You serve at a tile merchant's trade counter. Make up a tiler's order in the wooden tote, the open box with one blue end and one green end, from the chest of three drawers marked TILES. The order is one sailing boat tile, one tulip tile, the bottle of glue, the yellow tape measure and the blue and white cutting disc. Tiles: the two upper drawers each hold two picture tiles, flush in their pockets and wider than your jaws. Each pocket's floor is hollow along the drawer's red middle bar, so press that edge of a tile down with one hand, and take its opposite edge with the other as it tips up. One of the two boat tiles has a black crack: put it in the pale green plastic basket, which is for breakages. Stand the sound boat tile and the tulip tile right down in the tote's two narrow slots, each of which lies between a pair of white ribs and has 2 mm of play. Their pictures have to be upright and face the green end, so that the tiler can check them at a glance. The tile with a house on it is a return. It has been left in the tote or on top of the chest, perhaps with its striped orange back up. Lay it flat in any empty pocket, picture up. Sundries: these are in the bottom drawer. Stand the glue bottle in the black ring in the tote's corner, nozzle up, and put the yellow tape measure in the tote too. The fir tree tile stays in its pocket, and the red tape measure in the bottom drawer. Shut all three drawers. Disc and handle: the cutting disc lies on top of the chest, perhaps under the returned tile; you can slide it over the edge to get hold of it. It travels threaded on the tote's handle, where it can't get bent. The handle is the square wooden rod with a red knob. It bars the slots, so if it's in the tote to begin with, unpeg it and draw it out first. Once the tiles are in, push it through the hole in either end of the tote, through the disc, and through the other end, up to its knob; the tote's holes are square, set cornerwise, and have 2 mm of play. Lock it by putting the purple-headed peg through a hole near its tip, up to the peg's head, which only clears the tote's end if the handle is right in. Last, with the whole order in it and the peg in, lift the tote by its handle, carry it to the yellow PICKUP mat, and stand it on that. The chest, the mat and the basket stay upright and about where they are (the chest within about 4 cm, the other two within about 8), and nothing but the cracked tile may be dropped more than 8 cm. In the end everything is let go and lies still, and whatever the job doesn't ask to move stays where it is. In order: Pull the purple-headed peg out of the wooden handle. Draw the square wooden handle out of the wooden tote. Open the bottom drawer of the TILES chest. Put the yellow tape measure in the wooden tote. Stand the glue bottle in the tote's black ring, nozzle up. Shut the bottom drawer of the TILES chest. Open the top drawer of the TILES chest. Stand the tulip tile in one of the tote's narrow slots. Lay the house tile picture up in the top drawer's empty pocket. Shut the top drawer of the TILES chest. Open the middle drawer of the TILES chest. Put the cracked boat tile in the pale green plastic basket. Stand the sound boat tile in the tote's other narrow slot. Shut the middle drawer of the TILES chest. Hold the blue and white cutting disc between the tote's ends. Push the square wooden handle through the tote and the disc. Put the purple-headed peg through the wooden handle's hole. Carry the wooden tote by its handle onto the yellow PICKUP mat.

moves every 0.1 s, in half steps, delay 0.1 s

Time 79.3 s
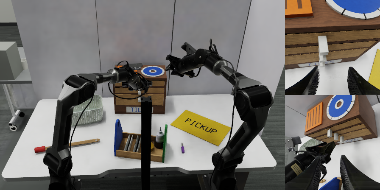C533 R528634502451558565578562504026 L497669523521569569598488483039

L486494541519470519500
L491502543515480512500
L494506544511486507500
L495506542509492501500
L495506540506496498500
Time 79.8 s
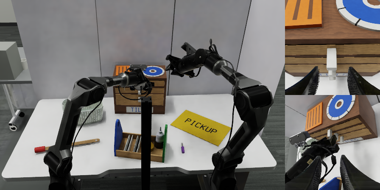C533 R528634502451558565578562504026 L496672530502565576600501497039

L493496530506496498500
L496486520505498496500
L498480513505500496470
L501476510505500496470
L501478510505500496483
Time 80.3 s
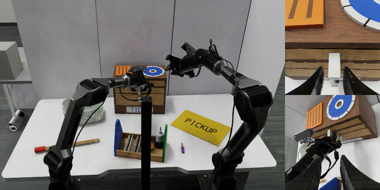C533 R528634502451558565578562504026 L495675534500565576600501499020

L499478509505500496495
L501478508505500496495
L503480508505500496495
L503480508505500496504
L502482506
L502482476
L503484446
L500486430
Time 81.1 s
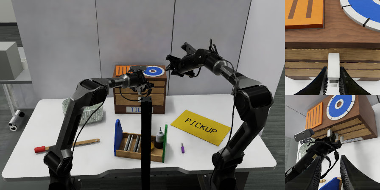C533 R528634502451558565578562504026 L495675533501564577600501498014

L499486416
L497486410
L498486414502500499500
L500486411
L501486409
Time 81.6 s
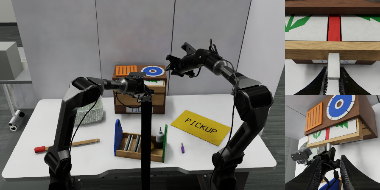C533 R528634502451558565578562504026 L495675517501564577600500498014

L500484420
L501484428
L500484430
L500484437
L500484445
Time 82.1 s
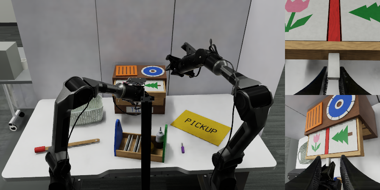C533 R528634502451558565578562504026 L495675503501564577600500498014

L500484464
L501482477
L501482483502500499526
L501482485502500499526
L498488488503500501517
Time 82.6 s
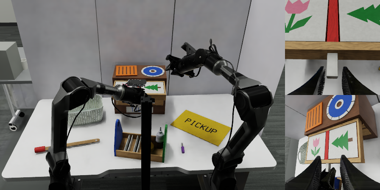C533 R528634502451558565578562504026 L496674499503563577600499497030

L490500491
L491504492
L492504496
L496504499
L497494491
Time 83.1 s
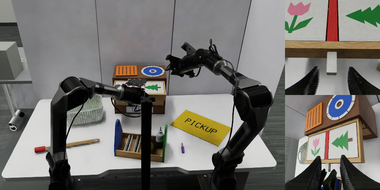C533 R528634502451558565578562504026 L495673498502563578600499498040

L498488482
L499484479
L499490484
L499494485
L499496485
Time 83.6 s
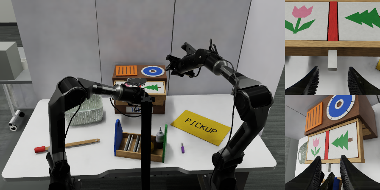C533 R528634502451558565578562504026 L495670495502562579600500498040

L499494484
L499494484
L499494484
L499498485
L499502490
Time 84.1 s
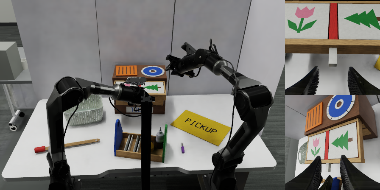C533 R528634502451558565578562504026 L495667493502562579600499498040

L498504494
L499506496
L501504496
L501504497
L499504498
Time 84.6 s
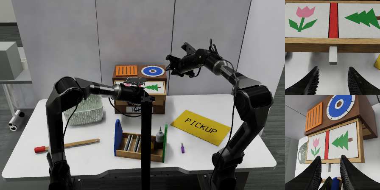C533 R528634502451558565578562504026 L495667492502562578600500498040

hold
hold
hold
L488508489486504490500
L476514479472510480500
R478510516500490487500 L470516474468512473500
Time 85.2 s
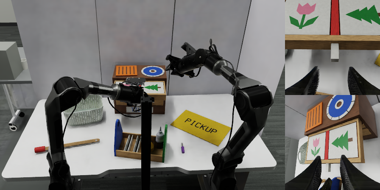C533 R528634502451558565578562504026 L493668490503565576600498497040

R454520532501482477500 L476512474470514468500
R456522532501482477500 L486508484479510475500
R452534533500480470500 L492496494483508474500
R445536536501476466500 L489486504482506470500
R451532531502480470500 L492484507485504475500
